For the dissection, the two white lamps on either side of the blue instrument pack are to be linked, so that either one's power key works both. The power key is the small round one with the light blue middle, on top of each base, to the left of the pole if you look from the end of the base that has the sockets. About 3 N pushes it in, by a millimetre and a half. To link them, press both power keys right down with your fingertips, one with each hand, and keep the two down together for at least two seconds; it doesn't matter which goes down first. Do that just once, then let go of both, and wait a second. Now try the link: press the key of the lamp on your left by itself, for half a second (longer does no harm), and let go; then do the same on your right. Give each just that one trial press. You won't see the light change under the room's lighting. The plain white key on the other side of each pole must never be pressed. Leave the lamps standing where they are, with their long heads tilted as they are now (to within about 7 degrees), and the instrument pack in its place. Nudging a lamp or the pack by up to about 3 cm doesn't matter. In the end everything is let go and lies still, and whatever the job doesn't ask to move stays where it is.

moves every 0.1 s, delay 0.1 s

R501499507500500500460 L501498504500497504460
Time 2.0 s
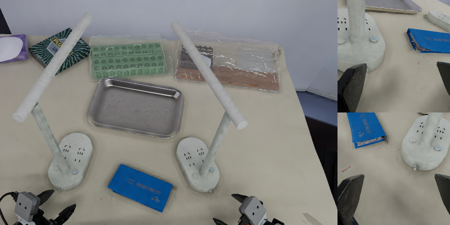C557 R551703307436546561569499573081e570680236 L446707314560531574580473447081e431691236

R502497514499500499460 L501496508500495508460
R503498523498500499460 L503494513499492513460
R504500527497500499460 L504494516498489517460
R505503530496500499465 L504496518498488519465
R506506530495500498482 L503498517498488520483
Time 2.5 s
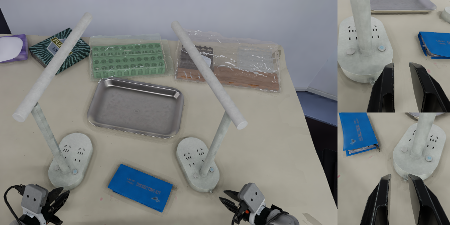C557 R551701317435547560568499574001e571680245 L448704320544540580590488457000e431692239

R506508528495500498500 L502502516498488519500
R505510524496500498500 L502504513498489517500
R505509518497500498500 L501506510498491513500
R504507515 L500506508498493511500
R503505513 L500505507498494509500
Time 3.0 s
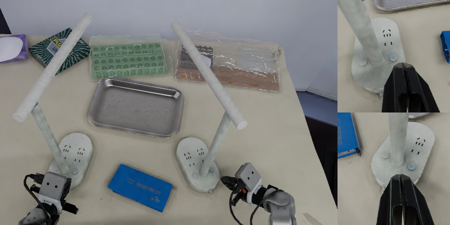C557 R552704328436551558568501573000e571679257 L448704326522550584595508471000e432693247

R502504512499500499500 L500504506499495508500
R501503510 L500504505499496507500
R501502508 L500503505499497506500
R500502508 L500502505499497506500
R500501509500499499500 L500502504500497505500
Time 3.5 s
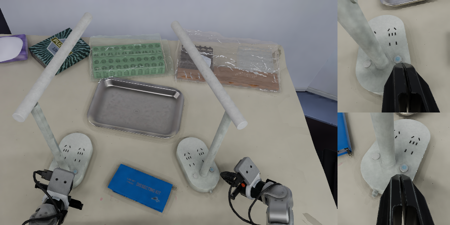C557 R553706331437552558568502573000e569679262 L449705328512553584596517476000e434694251

R500501509 L500503504500496505500
R500500507 L500502504500497504500
R500500504 L500500503500499503500
R499498502
R499497502
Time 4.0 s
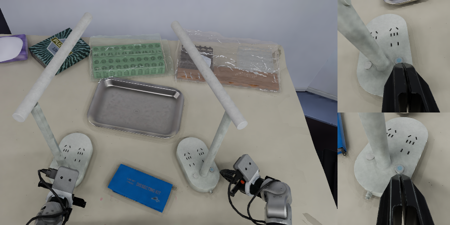C557 R553708333437553557568502573000e569679264 L449706329508554584595520478000e435695253

R498496503
R498496503
R498496502
R498496502
R498496502
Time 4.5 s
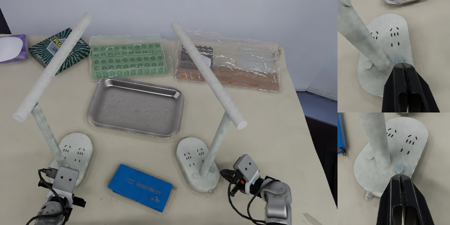C557 R553707333437553557568502573000e569679264 L449706329507554584595521478000e435695254

R499497502
R499497502
R499497502
R499497502
R499497502
R499497502
R499498502
R500498501
hold
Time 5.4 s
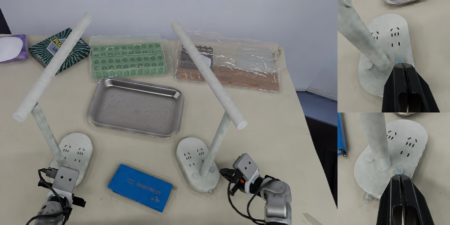C557 R553707334437552557568501574000e568679265 L449706330507554584595521478000e435694254

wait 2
R496504506 L500505507
R491508511 L499509514
R490512513 L499512516
R492514510 L499513513
R495514507 L500513509
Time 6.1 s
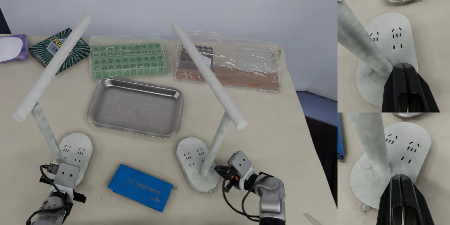C557 R549709337436552557567502574000e566680268 L448710334507554584595522478000e435694255

R497513504 L501512507
R499513502 L502511504
R499512501 L503510502
R500512499498500499500 L502511498499500499500
R500513497496501499500 L502513495496500499500
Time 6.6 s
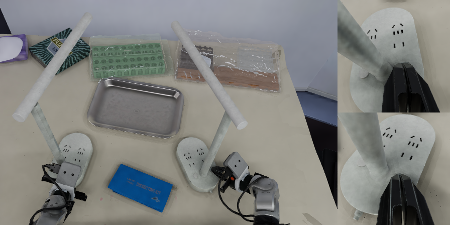C557 R549714338436552557567501574000e564681269 L448714336506552585595522479000e436695255

R500514494495501499500 L501515493494500499500
R500515493495501499500 L501517492494500499500
R501518492494501499500 L501519491493500499500
R501520490493501499500 L501520490492499499500
R501522489492501499500 L501523488490499499500
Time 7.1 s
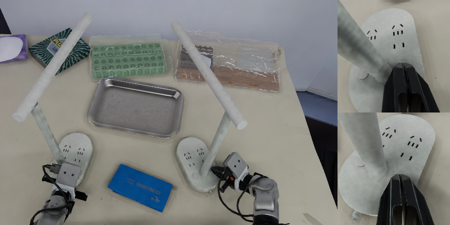C557 R549714339436552557567500575000e564681270 L448714336506552585595522479000e436695255

R501522490492502499500 L500522488491499499500
R501521490492502499500 L500521488491500499500
R500520490492501499500 L500520488491500500500
R500521490492501499500 L501521488491500499500
R501521490492501499500 L500521488491500499500
R500520490492501499500 L500521488491500500500
R500520490492501499500 L501521488491500500500
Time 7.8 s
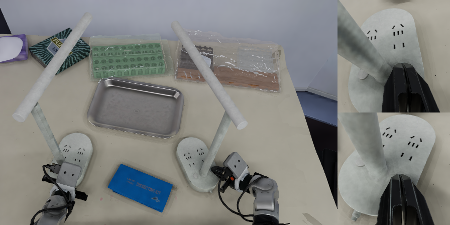C557 R549714339436552557566500575000e564681270 L448714336506552585595522480000e436695255

R500520490492502499500 L500520488491500500500
R501521490492502499500 L500521488491500499500
R501521490492502499500 L500521488491500499500
R501521490492502499500 L500520489491500499500
R501521490492502499500 L500520488491500499500
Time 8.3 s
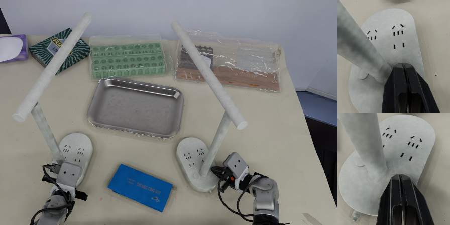C557 R549714339436552557566500575000e564681270 L448714336506552585595522479000e436695255

R501521490492502499500 L500520488491500500500
R501521490492502499500 L500520488492500500500
R501521490492502499500 L500521488491500500500
R501521489492502499500 L500521489491499499500
R501521489492502499500 L500521488491499499500
R501521490492502499500 L500520488491500499500
R501521490491502499500 L500520488491500499500
R501521489491502499500 L500521488491500499500
R501521490492501499500 L500521488491500500500
R501521490492501499500 L500521488491500500500
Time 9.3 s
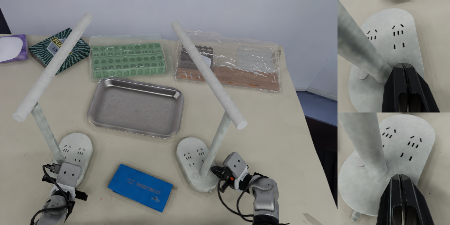C557 R549714339436552557567500574000e564681270 L448714336506552585595522480000e436695255

R501521489492501499500 L500521488491500499500
R500520490492502499500 L500521488491500499500
R500520490492502499500 L500520488491500499500
R500511495496501500500 L501510494496500500500
R499500500500500501500 L501499499500500500500
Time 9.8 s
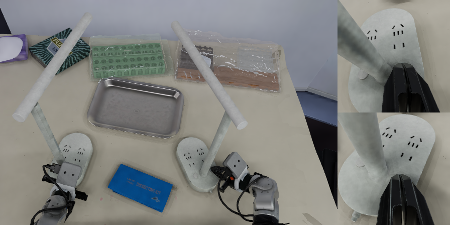C557 R549714339436552557567500575000e564681270 L448714336506552585595522480000e436695255

R499492500 L501492498
R499485499 L501485497
R499486499 L501487498
R499491500 L501491500
R499497500 L501497500
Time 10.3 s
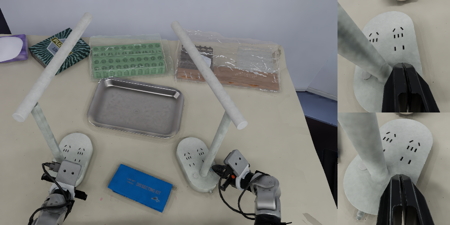C557 R548711338436553556567501574000e565680269 L448711336506554584595522479000e436694256

L501497500
L501497500
L501498500
L500498500
L500498500
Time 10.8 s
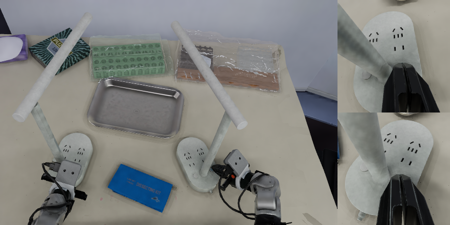C557 R548711338436553556567501574000e565680269 L448711336506554584595522479000e436694256

L501503500
L501508500
L501511501
L501512500
L502512498499501499500
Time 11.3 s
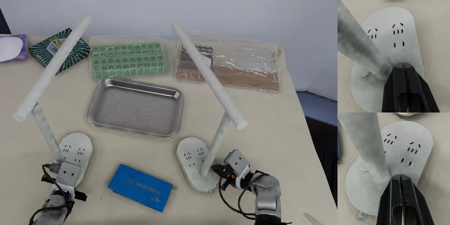C557 R548710338436552556567502574000e565680269 L447714336506553584595523479000e436695256

L502513495496501499500
L502515493494500499500
L501516492493500499500
L501518491493500499500
L501520490492500499500
L501523488491500499500
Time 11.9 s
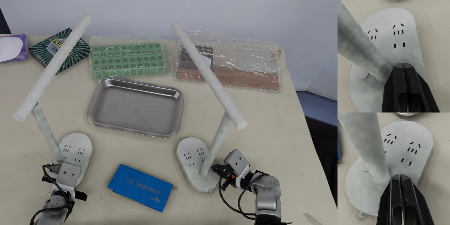C557 R548710338436552556567502574000e565680269 L447714336506552585595523479000e436695255

L501522488491500499500
L501520489491500499500
L501520489491500499500
L501520489492500499500
L500520489492500499500
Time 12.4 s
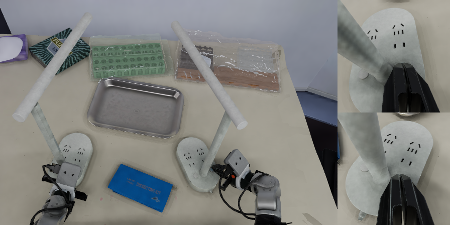C557 R548710338436552556567502574000e565680269 L447714336506552585595523479000e436695255

L500520489492500499500
L501520489491500499500
L501520489491500499500
L501521488491499499500
L500520489492499499500
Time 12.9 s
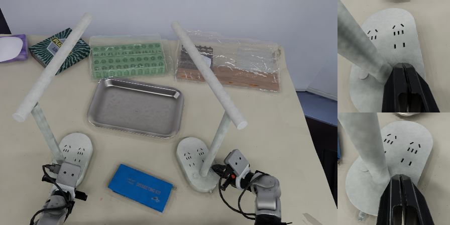C557 R548710338436552556567502574000e565680269 L447714336506552585595523479000e436695255

L501509494496500499500
L502499499500500499500
R500505500 L502492498
R500510500 L502486497
R500510500 L502487498
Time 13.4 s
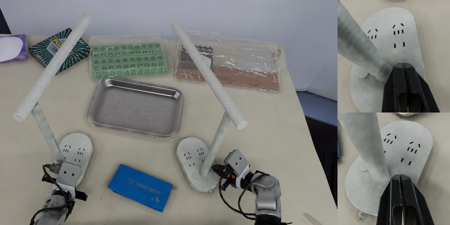C557 R549712338436552557567502574000e565680269 L448712336506554584595522479000e436695256

R499510500 L501491500
R498510501 L500496500
R498513499498500499500 L501497500
R499513496497500498500 L501497500
R499514494495500498500 L501498500
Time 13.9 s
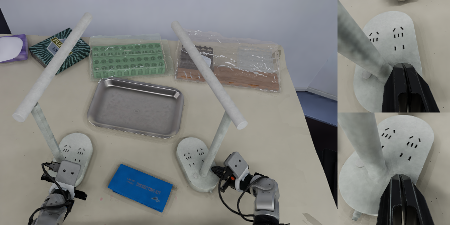C557 R549714339436552557567501574000e564681270 L448711335506554584595522479000e436694257

R499516493494500499500 L501498500
R499518492493500499500 L501498501
R500520491493500499500 L501498500
R500522489492501498500 L501498500
R500522489492501498500 L501498501
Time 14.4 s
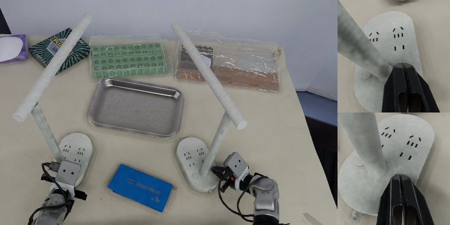C557 R549714339436551557567501574000e564681270 L448711335506554584595522479000e436694257

R500521490492501498500 L501498501
R500521490492501499500 L501498500
R500522490492501499500 L501498500
R500521490492501499500 L501498500
R499521490492500499500 L501498501
R499520490492500499500 L501498501
R499521490492500499500 L501498500
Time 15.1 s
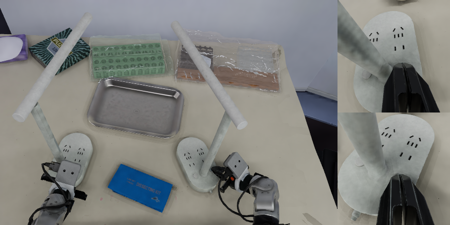C557 R549714339436552557567501574000e564681270 L448711335506554584595522479000e436694257

R499520490492501499500 L501498500
R499520490492501498500 L501498500
R499521490492501498500
R500521490492501499500
R500521490492501499500
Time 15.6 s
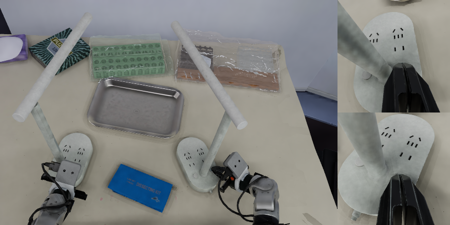C557 R549714339436552557567501574000e564681270 L448711336506554584595522479000e436694257

R500521490492501499500
R499521490492500499500
R499521490492500499500
R499520490493501499500
R499520490493501499500
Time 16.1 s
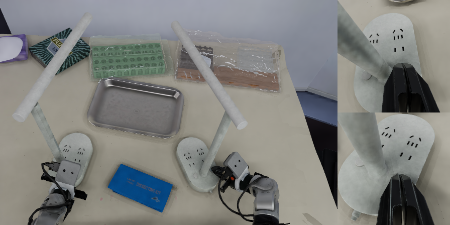C557 R549714339436552557567500574000e564681270 L448710336507553584595521479000e436694257

R500521490492501499500
R499511495495501500500
R497499501500500500500
R497492500
R498485499
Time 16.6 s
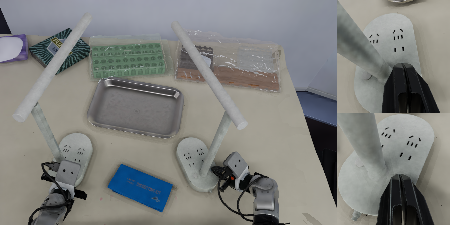C557 R549714339437552557567501574000e565681268 L448710336506553584595521479000e436694256

R505480488500499500540 L500493489500501499500
R511477478500500501540 L501486478500502498500
R510480477501500501540 L501483476500503498500
R501479475503499502540 L500484481501505493540
R496481472503499503537 L499489485500507490540
